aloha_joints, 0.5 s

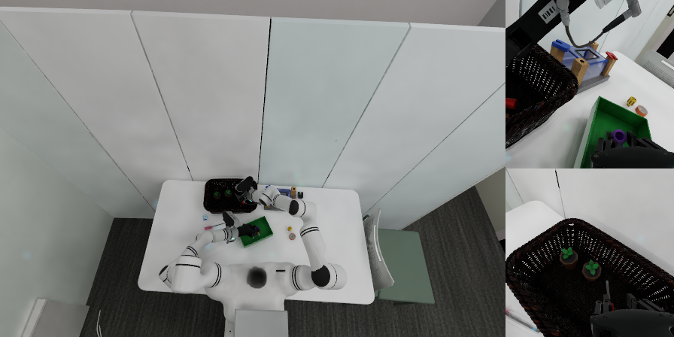R joints 97 108 -10 44 -55 15 8, 480 86 103, 40 41 -82, 71 -70 0, 26. L joints -3 -108 -57 -83 -80 36 226, 297 2 68, 34 -75 -57, -70 -61 37, 20. Camera -141 22 1462, 50 1 -86, 3 -100 1
[-0.059, -1.893, -0.993, -1.454, -1.402, 0.626, 3.938, 0.33, 1.688, 1.877, -0.176, 0.765, -0.968, 0.262, 0.135, 0.42]

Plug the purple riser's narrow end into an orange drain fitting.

[-0.076, -1.902, -1.009, -1.412, -1.444, 0.630, 3.986, 0.00, 1.688, 1.877, -0.176, 0.765, -0.968, 0.262, 0.135, 0.42]
